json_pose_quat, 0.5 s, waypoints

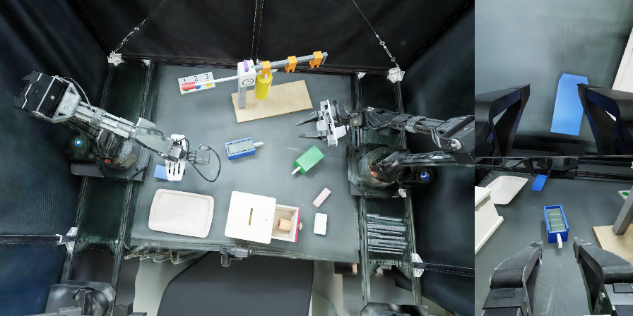R 87 -165 171, -18 95 -25, 98 19 2, 33. L -35 237 78, 4 -3 -100, -100 -4 -3, 49. Camera -275 21 1054, 27 2 -96, 7 -100 0
{"right": {"position": [0.087, -0.165, 0.171], "rotation": [0.467, -0.497, -0.613, -0.398], "gripper": 0.033}, "left": {"position": [-0.035, 0.237, 0.078], "rotation": [0.000, -0.722, 0.691, -0.024], "gripper": 0.049}}

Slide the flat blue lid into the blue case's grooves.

{"right": {"position": [0.086, -0.165, 0.167], "rotation": [0.470, -0.504, -0.609, -0.391], "gripper": 0.034}, "left": {"position": [-0.060, 0.291, 0.065], "rotation": [0.002, -0.676, 0.737, -0.001], "gripper": 0.050}}
